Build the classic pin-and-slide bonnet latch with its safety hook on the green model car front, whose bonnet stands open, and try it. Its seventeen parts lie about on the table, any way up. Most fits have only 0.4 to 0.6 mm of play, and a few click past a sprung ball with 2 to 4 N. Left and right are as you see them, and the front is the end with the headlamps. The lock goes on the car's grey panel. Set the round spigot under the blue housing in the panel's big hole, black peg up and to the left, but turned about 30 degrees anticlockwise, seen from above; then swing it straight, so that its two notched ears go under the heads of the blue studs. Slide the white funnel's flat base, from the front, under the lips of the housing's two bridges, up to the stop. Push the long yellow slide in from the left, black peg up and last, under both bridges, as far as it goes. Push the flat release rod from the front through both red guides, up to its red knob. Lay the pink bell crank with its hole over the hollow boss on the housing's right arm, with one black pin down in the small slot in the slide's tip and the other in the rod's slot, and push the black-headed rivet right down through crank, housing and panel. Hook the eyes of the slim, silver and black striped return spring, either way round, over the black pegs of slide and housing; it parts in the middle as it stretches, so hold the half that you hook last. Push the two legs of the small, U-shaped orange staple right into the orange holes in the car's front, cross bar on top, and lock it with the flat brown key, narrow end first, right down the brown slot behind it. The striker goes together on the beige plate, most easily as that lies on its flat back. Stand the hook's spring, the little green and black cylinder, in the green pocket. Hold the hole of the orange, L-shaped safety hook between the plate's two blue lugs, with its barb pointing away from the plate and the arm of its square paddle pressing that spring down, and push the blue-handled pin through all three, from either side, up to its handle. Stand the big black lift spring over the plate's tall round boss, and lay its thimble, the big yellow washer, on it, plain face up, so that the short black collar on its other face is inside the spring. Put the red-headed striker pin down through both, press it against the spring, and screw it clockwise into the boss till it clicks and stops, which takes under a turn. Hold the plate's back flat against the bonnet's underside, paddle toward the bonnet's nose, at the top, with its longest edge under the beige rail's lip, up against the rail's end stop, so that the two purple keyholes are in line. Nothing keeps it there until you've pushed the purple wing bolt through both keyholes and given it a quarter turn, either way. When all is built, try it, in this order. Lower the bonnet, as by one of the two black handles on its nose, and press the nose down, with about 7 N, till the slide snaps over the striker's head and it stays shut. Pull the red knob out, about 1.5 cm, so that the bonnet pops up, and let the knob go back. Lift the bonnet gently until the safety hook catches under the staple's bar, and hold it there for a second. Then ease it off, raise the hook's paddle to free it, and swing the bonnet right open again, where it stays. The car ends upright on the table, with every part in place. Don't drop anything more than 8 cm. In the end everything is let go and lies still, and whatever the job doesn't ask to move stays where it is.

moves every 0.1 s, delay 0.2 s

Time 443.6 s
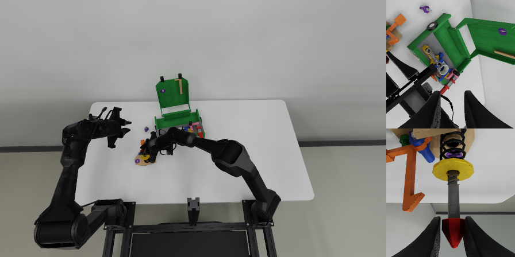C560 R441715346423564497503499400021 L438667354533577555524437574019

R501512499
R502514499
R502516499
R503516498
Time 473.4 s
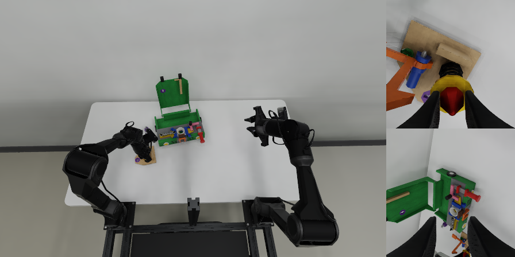C560 R555666353465575556524565428028 L443728346501600501563500422021

L500502499
L500502499
L500502499
L500502499
L500502499
L500502499
L500502499
L500502499
L500502500500515500490
L500502500500528501490
L500502500500525501490
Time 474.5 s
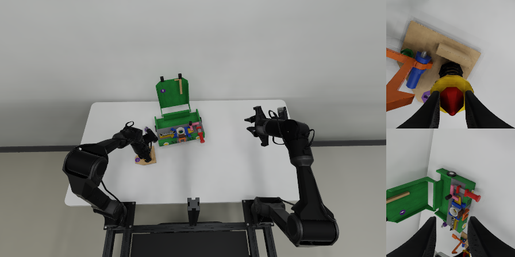C560 R555666353465575556524565428028 L443728346502600501561499421021

L500502500500515501490
L500502500500506500490
L500502500500503500490
hold
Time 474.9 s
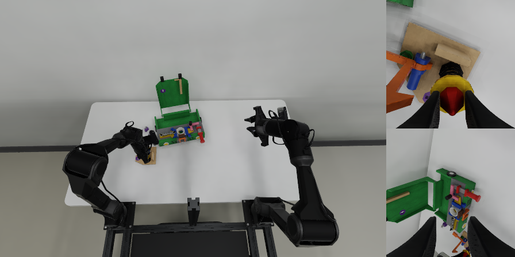C560 R555666353465575556524565428028 L443728346502600500543500410021

hold
hold
hold
hold
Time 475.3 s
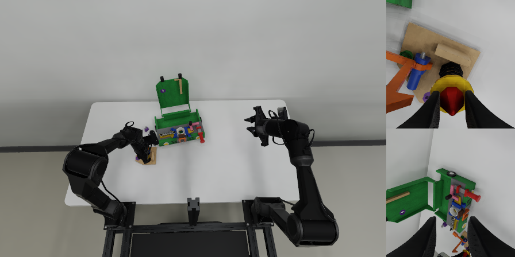C560 R555666353465575556524565428028 L443728346502600500542500409021

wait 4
L499503497498500501490
L498505495497500502490
L498505494497500502490
L498504495497507502490
L498504495497515502490
L498505495497522502490
L498505496497525502490
L498505496497518502490
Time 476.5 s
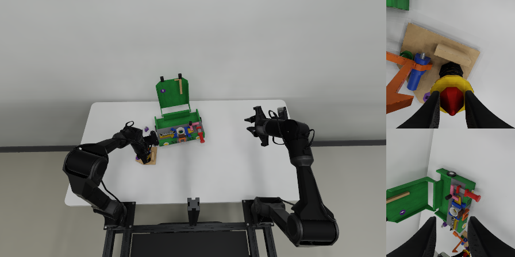C560 R555666353465575556524565428028 L443728346502600500535500406021

L498505495497511502490
L498505495498505501490
L498505495498504501490
L498505495498503501490
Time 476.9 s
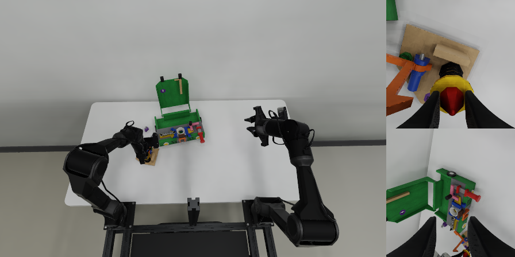C560 R555666353465575556524565428028 L443728346501600500519499402021

L498505495498502502490
L497505495498502502490
L497505495498502501490
L498505495498501501490
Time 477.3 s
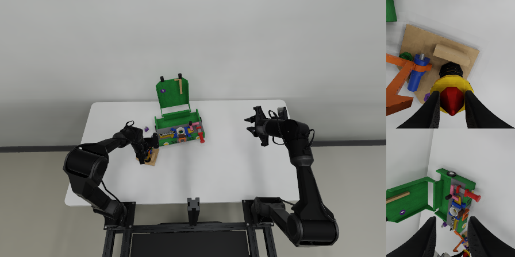C560 R555666353465575556524565428028 L443728346501600500518499402021

L498505495498501501490
L497505495498502502490
L497505495498502502490
L498505495498501501490
L498505495497501501490
L498505495498501501490
R499516514505499493500 L498502497499501500490
R498531528510497486500 L499500499500499499490
R490541536516493480500
R483544538519489477500 L500501498
R471538531521484478500 L500501498
R463531525522480481500 L500501498
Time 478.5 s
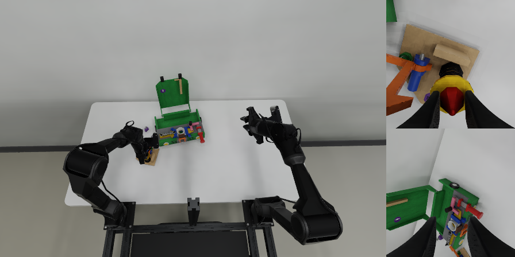C560 R553674361473572564536569438028 L443728346502600500517499402021

R454525516522477484506 L500501498
R448522510521474486506 L500501498
R442520502520472488507 L500501498
R439519497519470489500 L500501498
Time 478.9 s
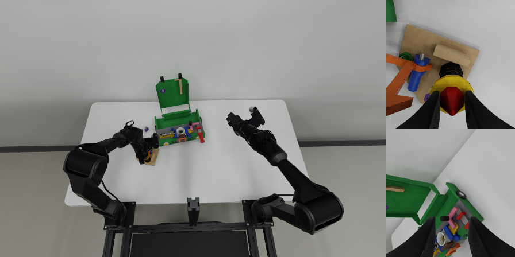C560 R540683368471561574561571466031 L443728346502600500518499402021

R437519491518469490506 L500501498
R436519486518468491500 L500501498
R435520481517468493506 L500501498
R435521477516467493500 L500501498
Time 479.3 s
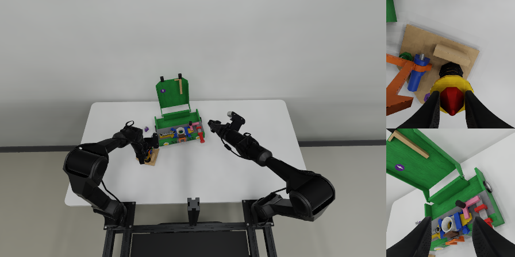C560 R521688368453549574575567503038 L443728346502600500518499402021

R436524475517467493506 L500501498
R436526474517467492500 L500501498
R437530476519468492506 L500501498
R438532479520469492500 L500501498
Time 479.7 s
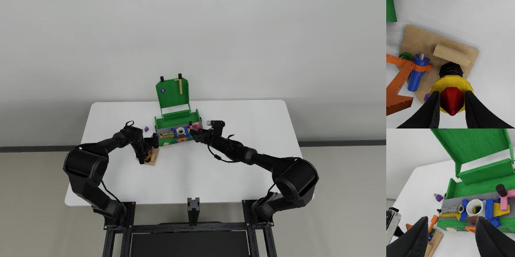C560 R500695362433541561572557540044 L443728346502600500518499402021

R440536484522470493506 L500501498
R442540486523471493500 L500501498
R446546485524472494500 L500501498
R449550482525472495500 L500501498
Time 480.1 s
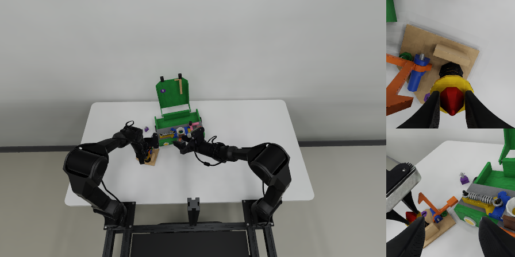C560 R481707356419538545558538572050 L443728346502600500518499402021

R455553478524474496500 L500501498
R460553475522475498500 L500501498
R463543479517481499500 L500501498
R463532485512486501500 L500501498
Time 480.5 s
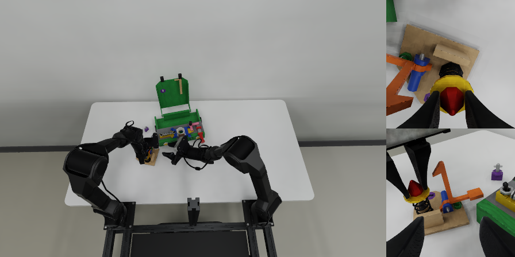C560 R466725352411534529535514593051 L443728346502600500518499402021

R474517490506492501500 L500501498
R486507493503495502500 L500501498
R495502493501497501500 L500501498
R498501494 L500501498
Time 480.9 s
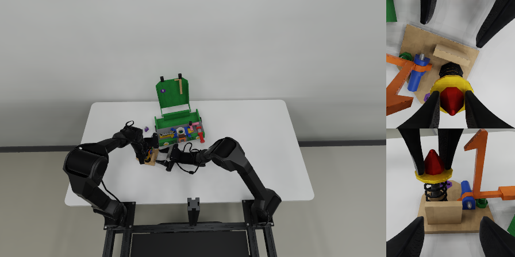C560 R456735348408532521522501597051 L443728346502600500518499402021

R498502494 L500501498
R498502494 L500501498
R498502495 L500501498
R499501497 L500501498
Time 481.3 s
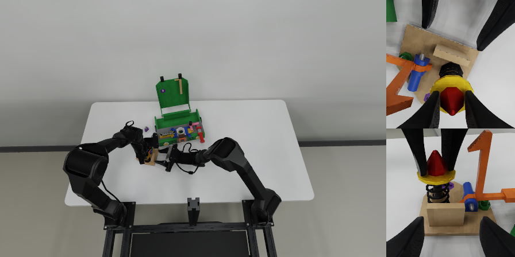C560 R455736348407531520521501598051 L443728346502600500518499402021

R499500498 L500501498
L500501498
L500501498
L500501498
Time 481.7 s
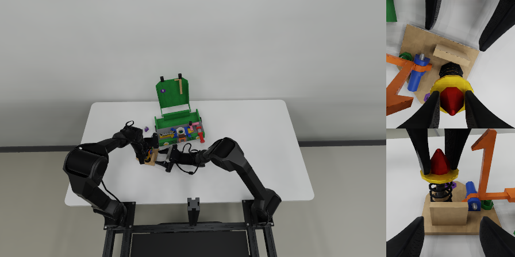C560 R455736347407531519520501598051 L443728346502600500518499402021

L500501498
L500501498
R494502501 L500501498
R490503501 L500501498
R488504501 L500501498
R493504502 L500501498
R495505503 L500501498
R495505504 L500501498
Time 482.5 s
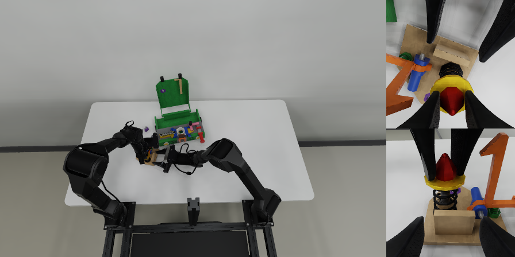C560 R452736347406530518518500598051 L443728346502600500518499402021

R493506504 L500501498
R493506503 L500501498
R493505504498502499500 L500501498
R496504504497502499500 L500501498
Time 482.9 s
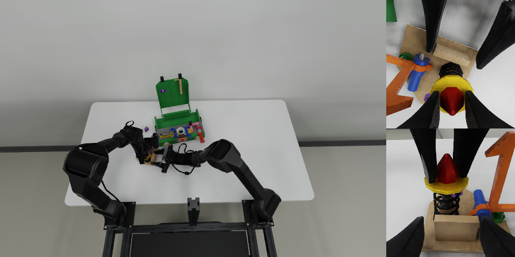C560 R449737347406530517518499598051 L443728346502600500518499402021

R499504504498502499500 L500501498
R501503504498502499500 L500501498
R501503503498502499460 L500501498
R501502503498502499460 L500501498
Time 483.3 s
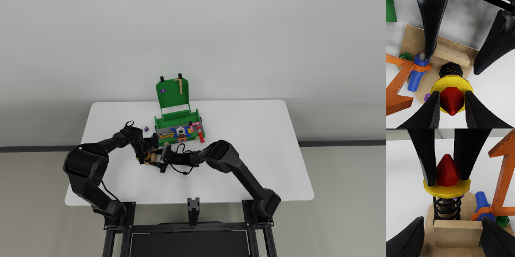C560 R448737347406530517518500598051 L443728346502600500518499402021

R501502501499501499461
R501502501499501499461 L500501498
R501502501499501499461
R501502501 L500501498
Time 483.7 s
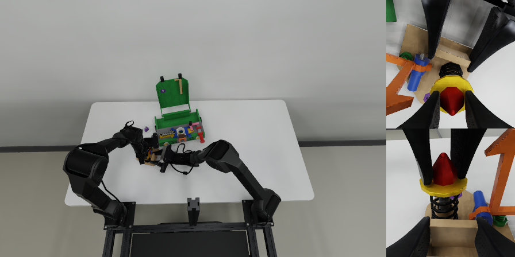C560 R448738347406530518518500598040 L443728346502600499518499402021

R501502501
R501502501
R501502501
R501502501
R501502501
hold
L500501498
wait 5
L500501498500504499490
L500501498500507499490
L500501498500511500490
L500501498500512500490
L500501498500514500490
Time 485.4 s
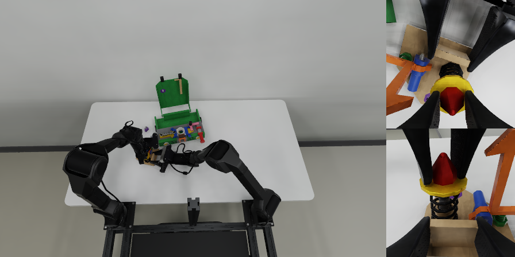C560 R448738348406530518519500598040 L442728346502600499515499401021

L500501498500515500490
L500501498500512500490
L500501498500509500490
L500501498500507501490
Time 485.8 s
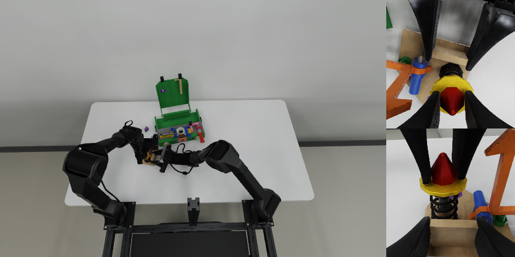C560 R448738348406530518519500598040 L442728346503600499506499400021

L500501498500507501490
L500501498500507501490
L500501498500507501490
L500501498500507501490
L500501498500506501490
L500501498500506501490
L500501498500506500490
L500501498500506500490
L500501498500506501490
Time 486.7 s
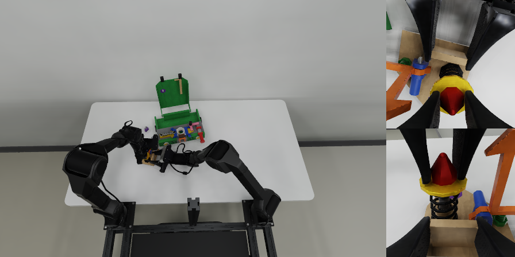C560 R448738348406530518519501598040 L442728346503600499505499400021

L500501498500506501490
L500501498500505501490
L500501498500505500490
L500501498500497500490
L500501498500489501490
L500501498500490501514
L500501498500491500509
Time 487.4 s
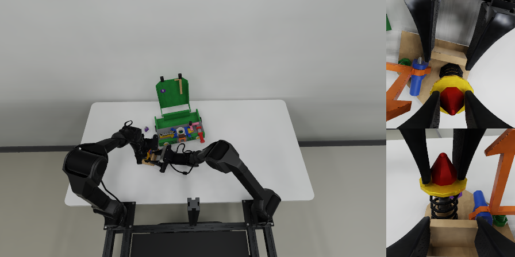C560 R448738348406530518519501598040 L442728346503600499504499400020

L499501499500494500506
L500499500500496500500
L500498500500496500500
L500498500500496500500
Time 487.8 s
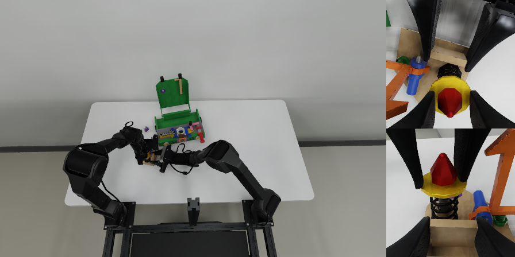C560 R448738348406530518519501598040 L442729346503600499509499400029

L499494500
L499489500
L499481500
L499475501
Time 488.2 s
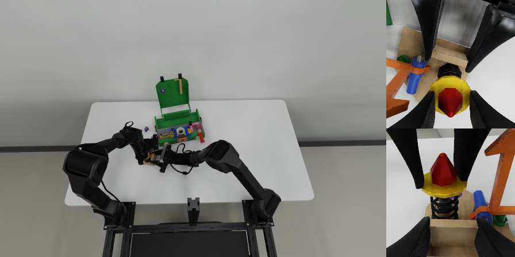C560 R448738348406530518519501598040 L442729346503600500512499401029

L495458504504498499500
L491445505507495499500
L482434508514490498500
L473430510519485497500
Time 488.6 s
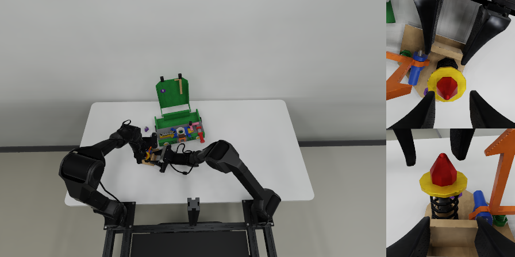C560 R447738347406530518519501598040 L442722345503600500513499401029

L467428511523483496500
L465427511524482496500
R499499496500498500490 L465426511524482496500
R498499492501496500490 L465425510524481496500
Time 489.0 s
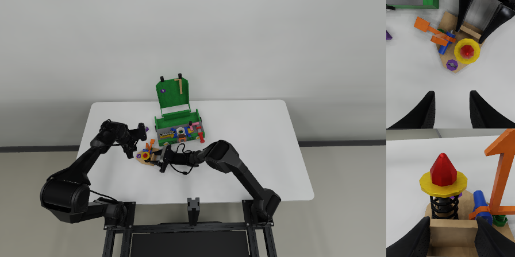C560 R447738347406530518519501598040 L434702348505598520529518406029

R497498489501494500490 L467430508523483497500
R496497486501492501490 L471435507522484497500
R497497488501494501490 L482455504515490497500
R497497489501495501490 L493473501509494498500
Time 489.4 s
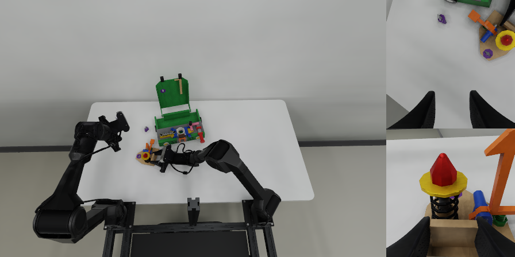C560 R448738347406530516517501598040 L422681351501590544547538421029

R497497491501497501490 L499485500504498498500
R497497492501497501490 L501487500503499499500
R497497492501497501490 L501488500503500499500
R497497492501497501490 L501488500503500499500
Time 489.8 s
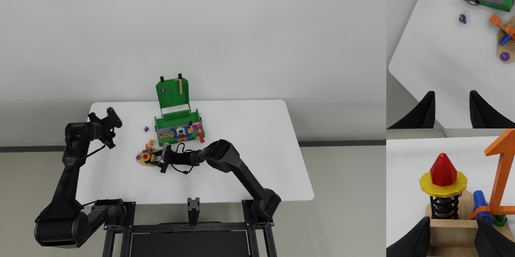C560 R448738346406530514515501599040 L419675352499586550553543427029

R497497493 L500490499
R497497494 L501494499
R498498496 L500497500
R499498498
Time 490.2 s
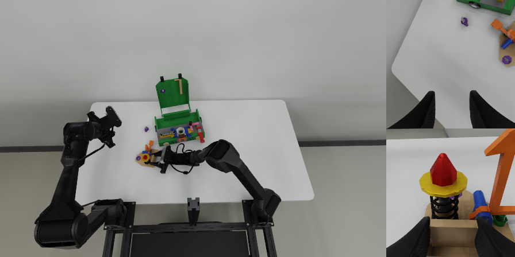C560 R447738345406530513514501599040 L419673352500585552554544428029

R499498500
R500498501
R500498501
R500498501
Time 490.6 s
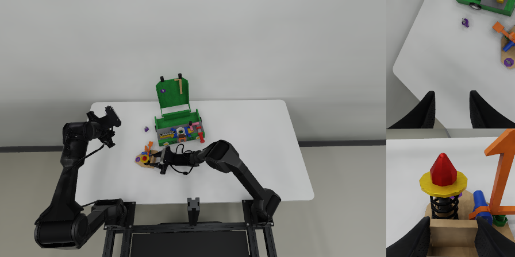C560 R447738344405530512513501599040 L419672352500585553553545428029

R500498501
R499498501
R499498501
R500498501
R500498501
hold
R500499501500500500514
R500498501500500500513
R499498501500500500510
R499498502
R499498502
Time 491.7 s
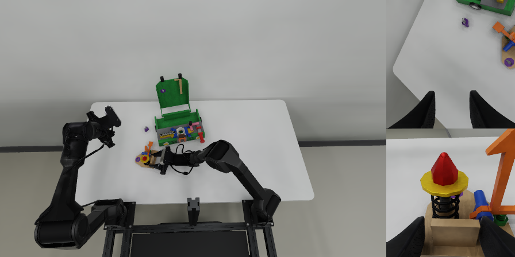C560 R447738344405530511512500599050 L419672352500585553553545428029

R499498502
R504497501
R509495500
R515493498
R520490499
R523479508500504499500
R524471516500508496500
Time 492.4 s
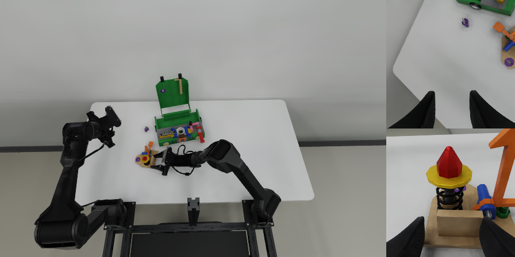C560 R450738342406532511512502599050 L419672352500585553553545428029

R522462531499516491500
R521459543497522487500
R514465558497527487494
R507472568499529488494
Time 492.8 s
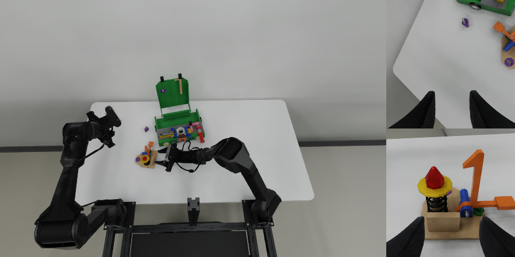C560 R457728347409538519520500598050 L419672352500585553553545428029

R495480572499528489492
R487485571498525489494
R472496560492519490494
R465509547487515490500
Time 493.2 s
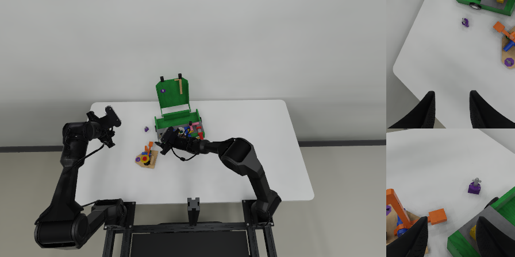C560 R457719369425549544549496587043 L419672352500585553553545428029

R472512526487509493500
R477521514490502495500
R479527510493499498500
R486521507497499499500
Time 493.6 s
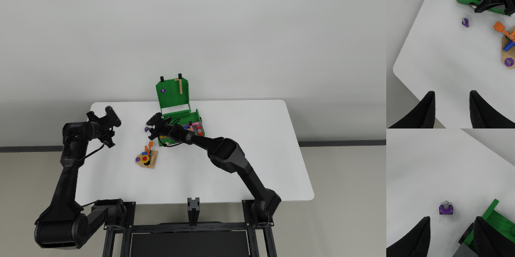C560 R447721384438560550562499578039 L419672352500585553553545428029

R493512503
R497502502
R497496502
R498496502
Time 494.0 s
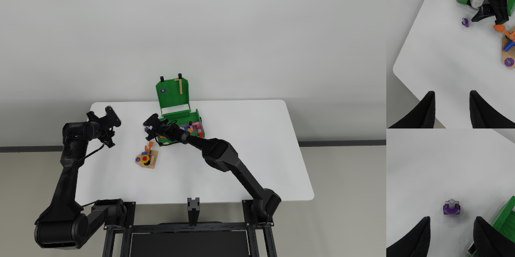C560 R444728386439564547562501579039 L419672352500585553553545428029

R498497501
R499498501
hold
hold
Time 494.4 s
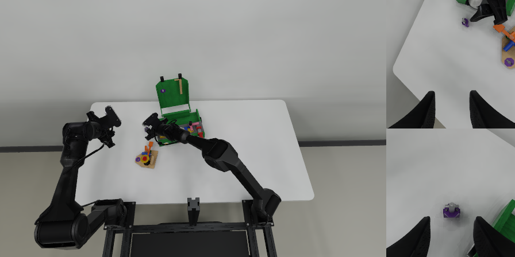C560 R443727386439563547562501579039 L419672352500585553553545428029

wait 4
R495504504
R489509508
R487513509
R489514508
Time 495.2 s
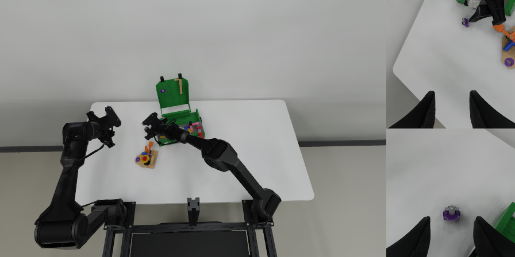C560 R442727387439563548562501579039 L419672352500585553553545428029

R491511506500499498500
R492508505
R493506505
R495505504
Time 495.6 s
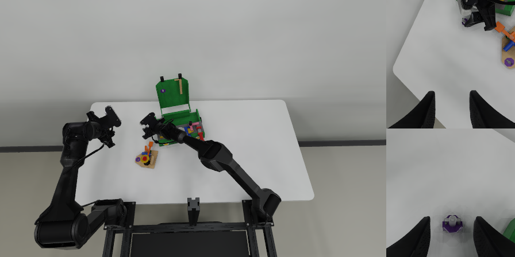C560 R438732390439564547562502578039 L419672352500585553553545428029

R495505503
R495505503
R495505504
R497503502
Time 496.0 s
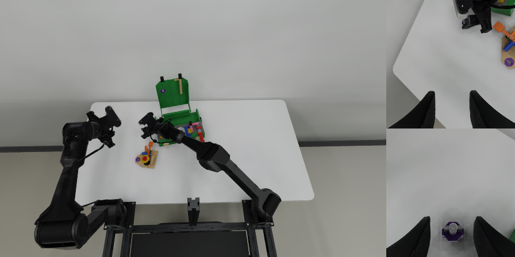C560 R436734391439564547562501579039 L419672352500585553553545428029

R499502501
hold
hold
R500499500500500500460
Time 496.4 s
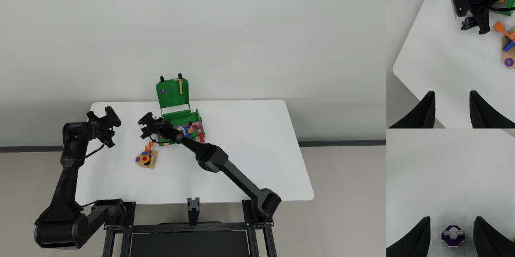C560 R435735392439564547562501579039 L419672352500585553553545428029

R500499500500500500460
R500499500500500500476
R500499500500500500484
R500499500500500500484
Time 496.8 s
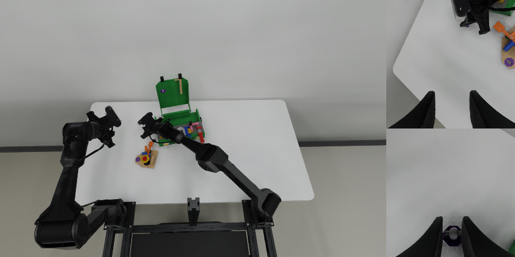C560 R435735392439564547562501579017 L419672352500585553553545428029

R500500500500500500484
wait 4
R500494500
R499490500
R499482500 L511504513508501499500
R499475500 L522508526516503498500
R506467503497503502490 L538510534524505495500
R512458507494506503490 L548508535528508493500
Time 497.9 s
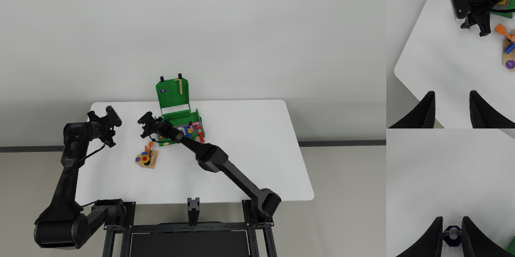C560 R435733392440565546561501579017 L421673354501583556553547429029

R526461512486513506490 L556504529529511490500
R539468518480519508490 L561500523529513487500
R549477519475523510490 L566500516526515484505
R554484517472525511490 L569501512523518482505
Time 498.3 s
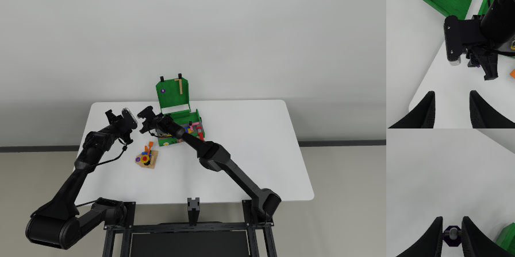C560 R439723393441567545567509574017 L436677364514564576551561440029

R554486511471525511490 L570506509519519482500
R552484506471525511490 L570509507516520481500
R550482501472525511490 L566518509511520481500
R550481498472525512490 L562525512508519481500
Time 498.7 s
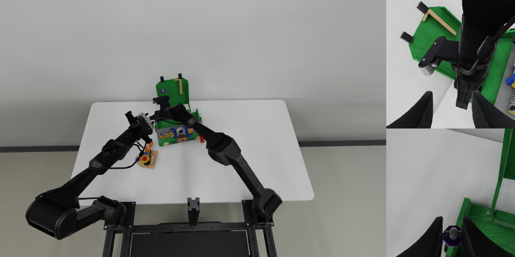C560 R456717399446574540582535546017 L458679369538539584552565445034

R549482495473525512490 L557533511505519481505
R549482492473525512490 L553537509502518481505
R548481488473525512490 L546527510501514485500
R547481486472525512490 L541515513501509489500
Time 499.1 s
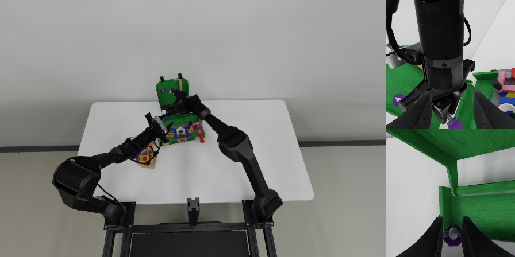C560 R472711399448579532585553508017 L477690375560524576553559439037

R545480483472525513490 L527503509502505493500
R543480480473525513490 L515498503502503496500
R537482479476522512490 L506496499501501497500
R532484480478520510490 L503496498
